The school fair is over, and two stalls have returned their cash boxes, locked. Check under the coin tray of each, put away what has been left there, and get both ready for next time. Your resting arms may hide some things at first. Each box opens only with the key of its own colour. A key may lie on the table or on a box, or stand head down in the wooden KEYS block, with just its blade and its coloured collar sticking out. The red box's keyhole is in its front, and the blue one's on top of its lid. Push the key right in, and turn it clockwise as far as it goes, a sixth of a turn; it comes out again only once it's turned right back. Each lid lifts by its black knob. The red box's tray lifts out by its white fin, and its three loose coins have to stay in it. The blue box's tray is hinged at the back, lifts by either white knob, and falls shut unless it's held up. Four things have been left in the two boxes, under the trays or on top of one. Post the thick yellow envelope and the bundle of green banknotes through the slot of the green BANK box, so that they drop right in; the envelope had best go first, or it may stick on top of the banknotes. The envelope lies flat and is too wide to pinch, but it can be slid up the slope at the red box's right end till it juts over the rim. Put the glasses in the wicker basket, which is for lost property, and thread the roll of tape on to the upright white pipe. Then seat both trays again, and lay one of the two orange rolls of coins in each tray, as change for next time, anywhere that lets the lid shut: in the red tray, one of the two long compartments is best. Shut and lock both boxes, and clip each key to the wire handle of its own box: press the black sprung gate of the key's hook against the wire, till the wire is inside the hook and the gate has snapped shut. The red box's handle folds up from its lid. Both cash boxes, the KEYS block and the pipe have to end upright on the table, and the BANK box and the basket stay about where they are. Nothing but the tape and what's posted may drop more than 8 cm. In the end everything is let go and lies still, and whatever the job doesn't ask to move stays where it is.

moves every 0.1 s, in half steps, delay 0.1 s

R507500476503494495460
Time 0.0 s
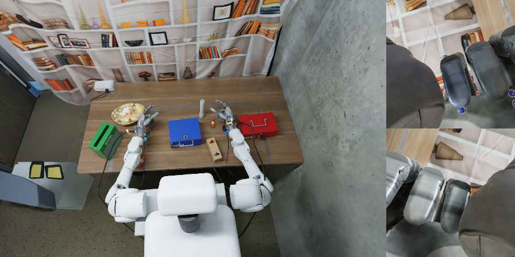C562 R532799452409500541464457417096e583773312 L437797444588484545467547582095e405773302

R514500449507488490460
R519504435506486487469
R517504434506486487488
R516500435506486487494
R518502437506486487500
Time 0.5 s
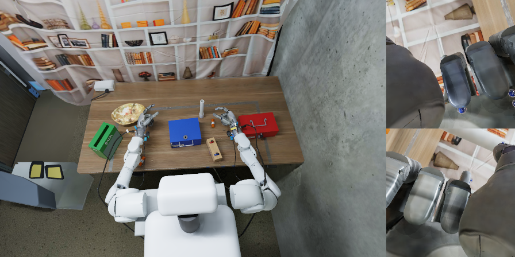C562 R536799438405507530470465411040e591770305 L437797444588484545467547582095e405773302

R518502437508486489500
R518502437508486489500
R519502435506486487500
R519502435506486487500
R516502435506486487500
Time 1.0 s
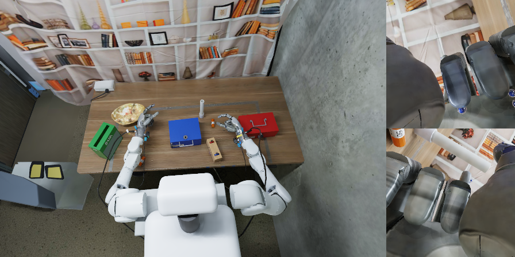C562 R540799423403516519478474406040e600765297 L437797444588484545467547582095e405773302

R518502437506486487500
R519502435508486489500
R519502435508486489500
R519504435506486487500
R519504438506486487500
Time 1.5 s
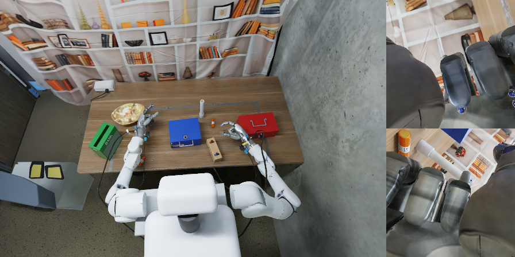C562 R544800407404525508488482402040e606759291 L437797444588484545467547582095e405773302

R518502437506486487500
R520504436506486487500
R520502436506486487500
R520502436506486487500
R520502436506486487500
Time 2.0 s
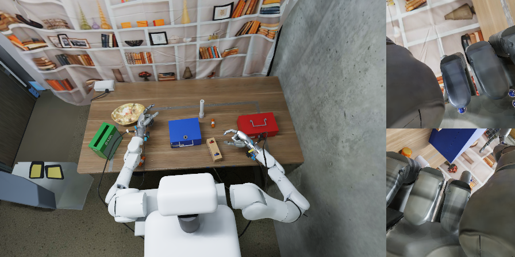C562 R548800391407535497499489401040e612752287 L437797444588484545467547582095e405773302

R519504438506486487500
R519504438506486487500
R520502436506486487500
R520502436508486489500
R519502438508486489500
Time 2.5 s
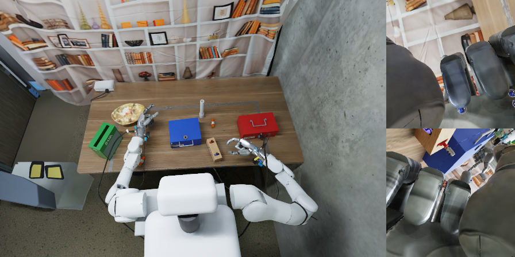C562 R552800376411545489510494401040e615745283 L437797444588484545467547582095e405773302

R519502445506488487500
R518500454505490489500
R514498463505492493500
R508498479502496497500
R509500484502498497500
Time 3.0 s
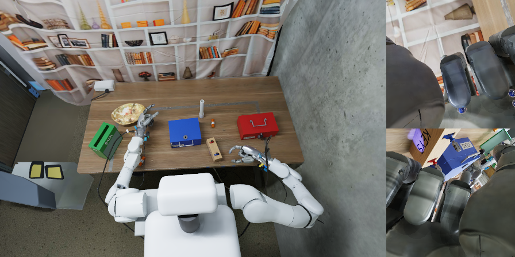C562 R555801364417553483519498402040e617740279 L437797444588484545467547582095e405773302

R507498483503496495500
R505498482502496497500
R506498485502496497500e498502486
R504500483e496504485
R505498486502498497500
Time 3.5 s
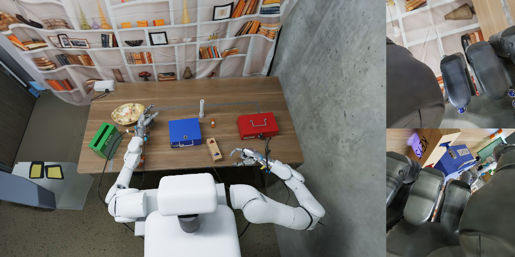C562 R557801360419556481522499402040e617739277 L437797444588484545467547582095e405773302

R505498486502496497500
R504496491
R502500494
hold
hold
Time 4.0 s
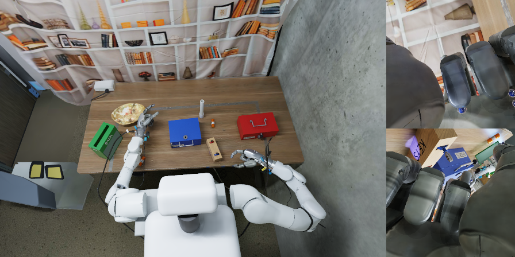C562 R557801358420557480524499403040e617739277 L437797444588484545467547582095e405773302

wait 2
R483508517502498501490
R466518535502498501490
R457522548500496500500
R455522547
R455522547503496500500
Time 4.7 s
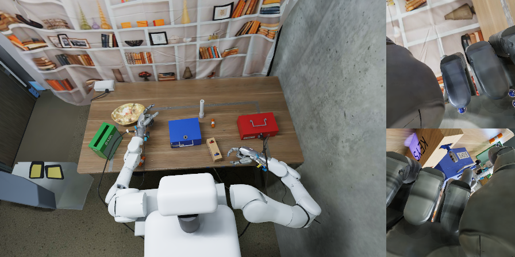C562 R550804365421557479526500403030e615745282 L437797444588484545467547582095e405773302

R455524544
R456522545502496501500
R462518540
R474514530
R477514518
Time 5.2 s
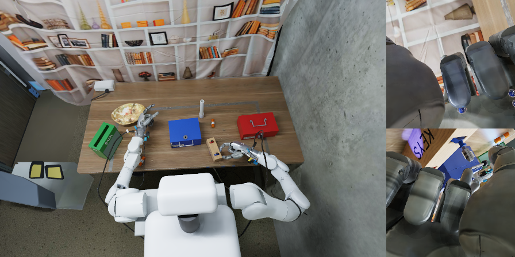C562 R541809374421557477528501404030e610753289 L437797444588484545467547582095e405773302

R478514511
R479512509500498500500
R484508508
R488508504
R488508499
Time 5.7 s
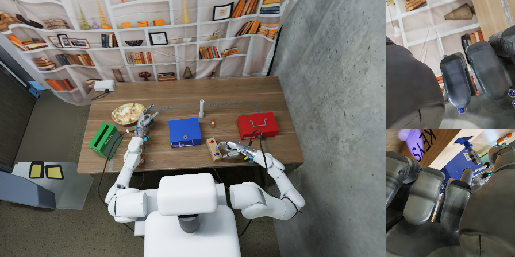C562 R537812376422558477529501404030e608757291 L437797444588484545467547582095e405773302

R488508499
R487508498
R487508498
R490504500
R496500502
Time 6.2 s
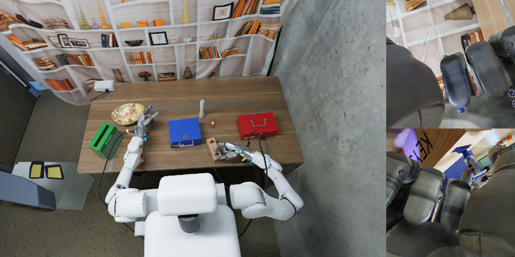C562 R534814375422558477529501404030e607758291 L437797444588484545467547582095e405773302

hold
hold
hold
R499498502500500500470
R499500502500500500470
R500500500500500500495
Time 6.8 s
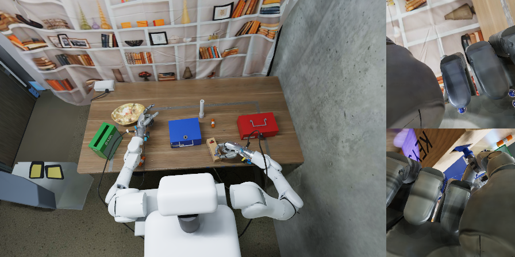C562 R534814375421557477529501404001e607758291 L437797444588484545467547582095e405773302

hold
hold
hold
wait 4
R500472500 L508494489504508508460
R500442500 L513488478510516517460
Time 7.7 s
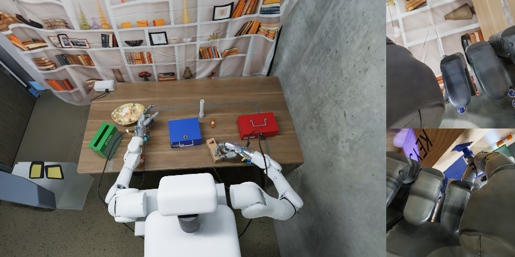C562 R534813375421557477529500404001e608756290 L438796443589486543468546583071e404772302

R497426500 L516484474511520522469
R496426499 L516486474511520522489
R495430497 L517484473512520521495
R493432495504498498500 L518484474512520521500
R474452492516494492500 L516486474511520522500
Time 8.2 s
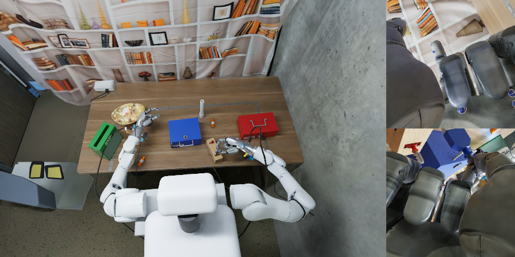C562 R534797376422558477529501404001e614747287 L442793437596498527475533591040e400769302

R456470489526492487500 L516484474511520522500
R450482487529490486500 L516484474512520521500
R451486490532490486500 L518482474512520521500
R453490494532490486500 L518484474509520521500
R452488495532490486500 L518482474511520522500
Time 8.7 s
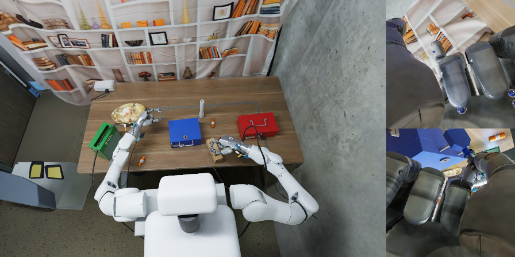C562 R523793372433573487539520410001e615745285 L447789429598517509487519597040e394765304

R457486499532488486500 L518480474512520521500
R458486500534488487500 L518482474512520521500
R462488502534488487500 L518482474512520521500
R460488501532486486500 L520480472512522521500
R462488502532486486500 L520480472512522521500
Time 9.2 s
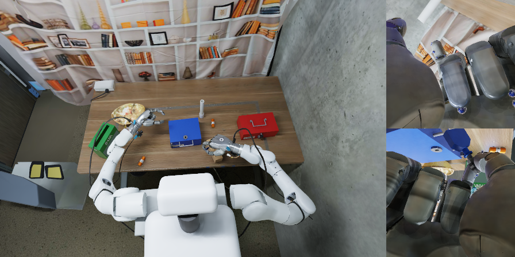C562 R513792372445584503553537424001e614748286 L451786422594535495503508600040e390760306

R463488504531486487500 L518482474512520521500
R465488505531484487500 L518482474512520521500
R467488506531482487500 L518482474511520522500
R467488506531482487500 L520480475511520522500
R468490507531482487500 L521478473512522521500
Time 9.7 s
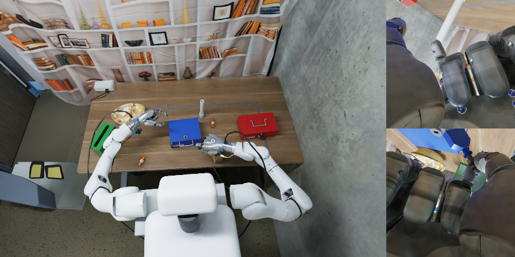C562 R506791373455587520568547444001e612751291 L455782416583553484519501598040e386755308

R468488507531482487500 L520480472512522521500
R470486508531480487500 L518482474512520521500
R471486506530480489500 L518480474512520521500
R471486509528480488500 L521480471512522521500
R473488510528478488500 L520480472512522521500
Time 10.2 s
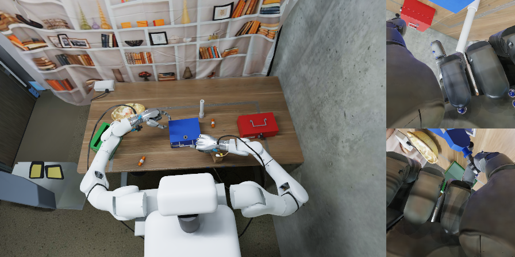C562 R500790375461585534580550467001e611752298 L460779409570568476535497594040e383751311

R473486510530478489500 L520480472512520521500
R475488512528478488500 L521480473512520521500
R473486510528476488500 L520480472512520521500
R474484513530476489500 L520482472514522522500
R473484510529476491500 L520482472514522522500
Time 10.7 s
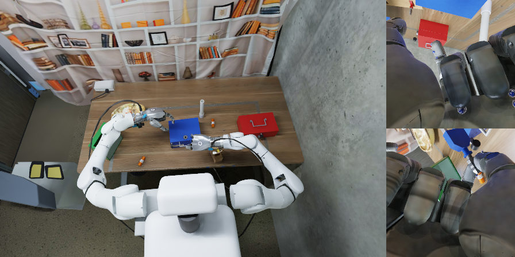C562 R494788378463578550590543499001e608752310 L464775402549583473553496585040e382746315

R473484510527476490500 L521480473512522521500
R475484512527476490500 L520480472511520522500
R475484512527474490500 L520480472512520521500
R476484510526474491500 L522480472512522521500
R482488505515484496500 L514488483508514513500
